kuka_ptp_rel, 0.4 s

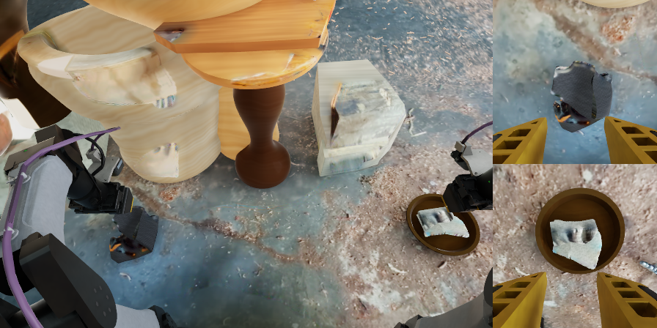R joints -32 99 82 -70 -3 -37, 280 -392 135, 8 2 -100, 9 -100 -1, 43. L joints 31 89 73 -64 2 29, 264 384 142, 16 6 -99, 4 -100 -5, 49. Camera -4 13 712, 56 9 -82, 5 -100 -8

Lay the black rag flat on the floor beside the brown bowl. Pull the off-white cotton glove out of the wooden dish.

R: PTP_REL {A1 -0.78, A2 2.29, A3 0.14, A4 0.76, A5 0.99, A6 -0.98}
R: GRIP(42.4)
L: PTP_REL {A1 0.66, A2 1.50, A3 -0.77, A4 1.58, A5 -0.57, A6 0.98}
L: GRIP(48.1)
